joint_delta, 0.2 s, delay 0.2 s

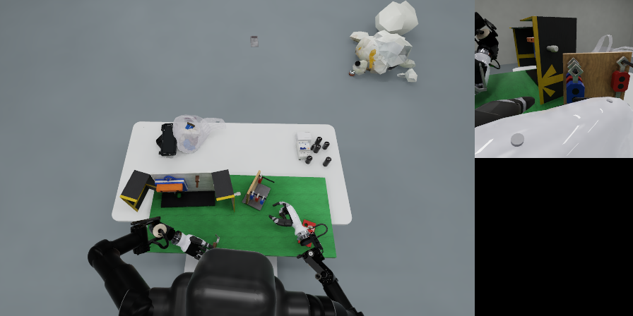R joints -10 -30 67 98 -74 -4 1, 379 -173 151, 35 94 4, 94 -35 -4, 44, tips -57 107 187, -62 173 204, -63 120 151, -83 124 141, -103 129 132. L joints -43 35 1 -75 -21 -28 39, 215 81 118, -5 -97 24, -2 -24 -97, 29, tips 36 112 188, 38 178 198, 43 126 147, 64 131 139, 85 135 132. Camera 34 -18 1286, 47 1 -88, 4 -100 1

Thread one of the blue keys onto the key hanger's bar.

R565595465401451439512497t500500500 L482499523502490495487471i500500500m500500500
